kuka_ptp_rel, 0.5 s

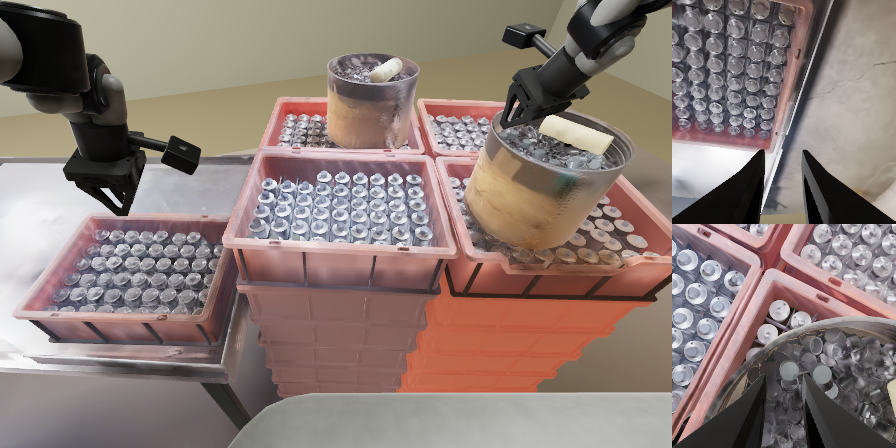R joints -79 51 -62 -82 81 60 -8, 583 -236 1154, 41 19 -89, 42 -91 0, 23. L joints -105 64 -104 -95 13 28 -70, 423 371 1110, -5 21 -98, -98 -18 1, 23. Torso joints 709. Base. Camera 65 62 1432, 70 0 -71, 0 -100 0

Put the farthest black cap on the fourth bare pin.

R: PTP_REL {A1 2.07, A2 0.56, A3 -0.71, A4 -0.72, A5 0.00, A6 -2.25, A7 0.63}
R: GRIP(22.7)
L: GRIP(22.8)
